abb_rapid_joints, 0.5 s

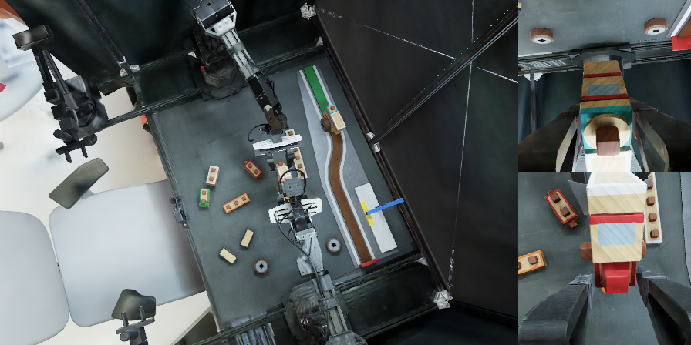R joints -6 -20 30 -4 40 7, 41 -85 214, 11 62 -78, 99 -16 1, 31. L joints 14 -2 27 -48 22 -120, 52 -15 190, -11 -78 -62, 99 -15 1, 31. Camera -107 -197 1349, 8 18 -98, 93 -37 1
T_ROB_R: MoveAbsJ [-5.6,-19.6,30.3,-4.0,39.7,6.8], vmax, fine, tool0;
T_ROB_R: g_MoveTo 30.6;
T_ROB_L: MoveAbsJ [14.5,-2.2,27.2,-47.8,22.5,-119.9], vmax, fine, tool0;
T_ROB_L: g_MoveTo 31.2;

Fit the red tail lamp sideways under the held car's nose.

T_ROB_R: MoveAbsJ [-5.3,-18.7,30.6,-4.5,39.5,7.3], vmax, fine, tool0;
T_ROB_R: g_MoveTo 0.0;
T_ROB_L: MoveAbsJ [13.9,-2.7,26.5,-49.7,21.6,-120.1], vmax, fine, tool0;
T_ROB_L: g_MoveTo 0.0;
